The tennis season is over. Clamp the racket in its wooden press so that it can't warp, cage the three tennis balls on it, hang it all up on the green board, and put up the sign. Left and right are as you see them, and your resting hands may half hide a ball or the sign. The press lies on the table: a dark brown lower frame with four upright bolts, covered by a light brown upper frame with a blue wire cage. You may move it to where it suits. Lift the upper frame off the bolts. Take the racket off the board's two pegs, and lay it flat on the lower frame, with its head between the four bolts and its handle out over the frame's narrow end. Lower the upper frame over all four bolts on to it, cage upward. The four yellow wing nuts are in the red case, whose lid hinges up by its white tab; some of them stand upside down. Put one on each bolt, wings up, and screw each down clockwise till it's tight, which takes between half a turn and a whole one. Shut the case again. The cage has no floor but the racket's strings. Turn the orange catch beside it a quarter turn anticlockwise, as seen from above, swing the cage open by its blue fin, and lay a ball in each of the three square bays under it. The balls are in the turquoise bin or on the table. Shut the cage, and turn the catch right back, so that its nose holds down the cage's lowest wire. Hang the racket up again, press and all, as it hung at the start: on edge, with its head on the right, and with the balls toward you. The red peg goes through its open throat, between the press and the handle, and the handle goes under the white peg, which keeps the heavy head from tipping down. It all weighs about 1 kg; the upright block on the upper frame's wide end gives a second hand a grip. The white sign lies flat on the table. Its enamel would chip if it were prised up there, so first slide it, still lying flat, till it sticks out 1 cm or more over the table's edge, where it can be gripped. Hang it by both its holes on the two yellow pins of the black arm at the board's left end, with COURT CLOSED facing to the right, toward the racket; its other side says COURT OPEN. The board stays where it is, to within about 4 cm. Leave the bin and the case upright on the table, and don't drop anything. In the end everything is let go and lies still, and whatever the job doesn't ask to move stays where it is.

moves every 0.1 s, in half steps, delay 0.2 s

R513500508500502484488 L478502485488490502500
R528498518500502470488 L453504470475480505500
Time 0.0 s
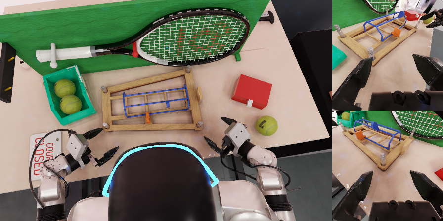C571 R542668290437545563569496572082e570637217 L461664282571535561569485429082e440638210

R539496523501504458486 L440502462467472506500
R545496528502506454492 L438498468469470506500
R545494528502506454491 L439498470469470508500
R547494528502504454494 L441500470469470508500
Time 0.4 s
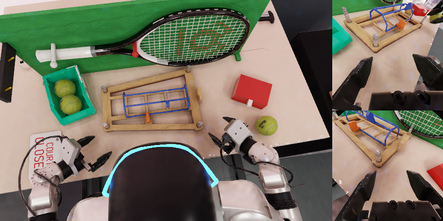C571 R546668293447557563568484572064e574634220 L452666276561548563578476443082e439634206

R549496526502506454492 L443502471467470508500
R549494528504506452494 L445502473467470508500
R547494528504506454493 L447504475467470508500
R547496526502506454495 L451504476467468508500
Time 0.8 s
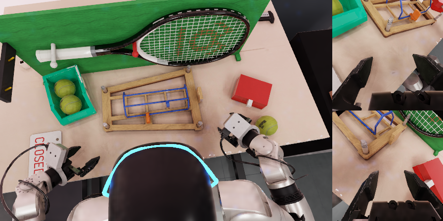C571 R554667297465569563562466571054e578631225 L443666270547563561588470463082e437628204

R547496526502506454492 L453506476465468508500
R549496526502506452494 L453506476465468508500
R549494526502506452495 L452506478465468508500
R551494525502506454500 L452506480465468508500
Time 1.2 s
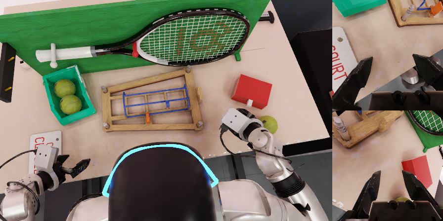C571 R560667301486576564551451570045e582628232 L435668266534577554594469485082e435625205

R551494525504506454500 L454506480465468508500
R551494527504508452500 L454506478465468508500
R553494527504508452500 L453508474463466505500
R553492525502508452500 L451506474463466507500e479488538
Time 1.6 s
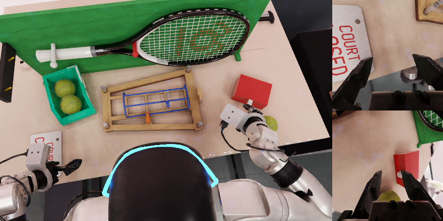C571 R568666306509576564536437569043e584624242 L427669263520589540596474511082e431624211

R540494515502506466500 L449506471463466507500e477472535
R527494509502504480500 L451506470463468505500
R516494504503502492500 L453504476467470504500
R511488509507502495500 L457504476471474502500
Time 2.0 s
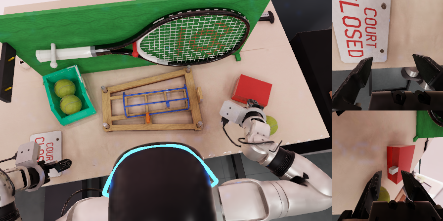C571 R572667307522575562527434570043e584623247 L418670259509597523593484533082e428621217

R511484511507502495500 L465504477475478503500
R510482515509502495500 L468502482481482504500
R507488511506500497500 L475500487486486502500e494464519
R505492507 L477498489488488502500e494460517
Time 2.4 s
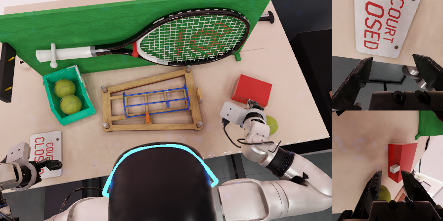C571 R573666308523574563526432569043e584623247 L412671256505599510589491545082e425616222

R501494504 L479500491490490503500
L482500496494490501500
L481500492492490501500
L479498491492490503500e498470520
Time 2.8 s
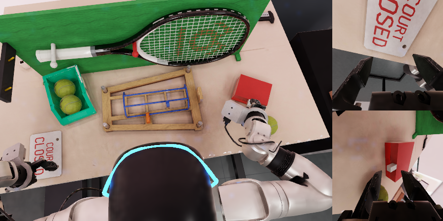C571 R574666308524572565525431568043e584622247 L410671254504600504587495549082e425611224

L483498492494492503500e498474514
L490496499498494504500
L496498503
L494498501
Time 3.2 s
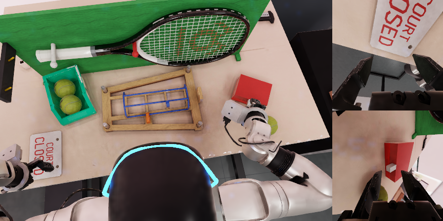C571 R574666308524572565525431568043e584622247 L408671253503600500585497552082e424609226

L494498501
L494496503
L496496501
L496496501
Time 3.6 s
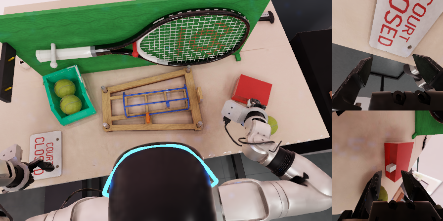C571 R574665309524572565525431568043e584622247 L408671253503600500585497553082e424609227

hold
hold
hold
hold
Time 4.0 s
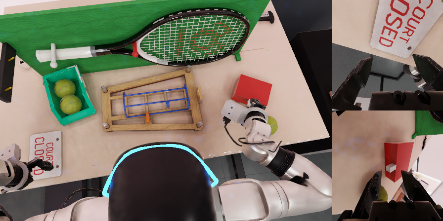C571 R574665309524572565525431568043e584623248 L407671254502600501584497554082e424609227

R507506511500504498500 L500514500
R513514524500506498500 L500528504
R517524526500506498500 L498534504
R516532520 L499534494
R508524513 L499526490
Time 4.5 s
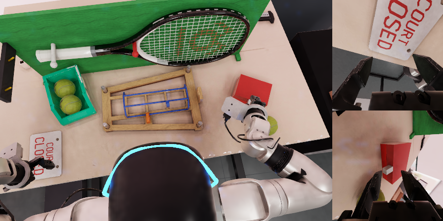C571 R575667312526571565526430566043e583624249 L407674255502600502585497553082e424610228

R505516511 L499520494
R501510504 L498514498
R500504502 L498514498
R500496500 L500510498
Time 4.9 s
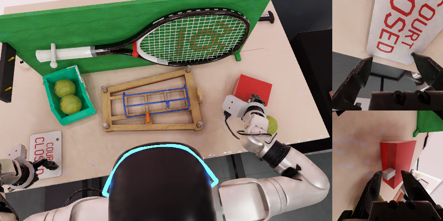C571 R577670314527572565526430567043e582625250 L407677254502600501585498553082e424612228

R498488502 L500506498
R500476504 L496506498502514500500
R500468504 L490506497502532500500
R503456510 L484508498500544500500
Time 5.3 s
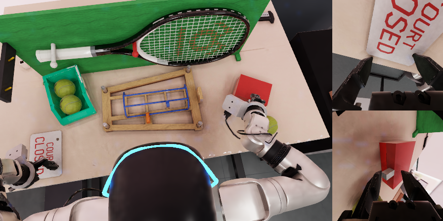C571 R576667314526572565525430567043e583623251 L407678254503600501587497550082e424612229

R504448515 L484508498500546502500
R507442525 L484506498500548502500
R508442529 L488508497498548500500
R515444538 L488508500498548500500
